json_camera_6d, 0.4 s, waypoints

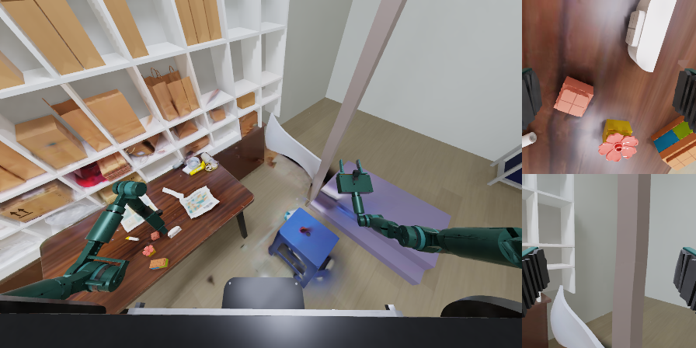R 463 -61 886, 0 -94 35, 100 0 -2, 80. L -504 262 839, 6 71 70, 84 34 -42, 80. Base. Camera 891, -1 -64 -77
{"right": {"position": [0.463, -0.061, 0.886], "rotation": [-0.017, -0.348, -0.937, 1.000, -0.002, -0.017], "gripper": 0.080}, "left": {"position": [-0.504, 0.262, 0.839], "rotation": [0.541, -0.617, 0.572, 0.839, 0.344, -0.422], "gripper": 0.080}, "base": [0.000, 0.000, 0.000]}

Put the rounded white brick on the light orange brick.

{"right": {"position": [0.463, -0.061, 0.886], "rotation": [-0.017, -0.349, -0.937, 1.000, -0.002, -0.017], "gripper": 0.080}, "left": {"position": [-0.503, 0.265, 0.851], "rotation": [0.178, -0.654, 0.735, 0.976, 0.019, -0.219], "gripper": 0.080}, "base": [0.000, 0.000, 0.000]}
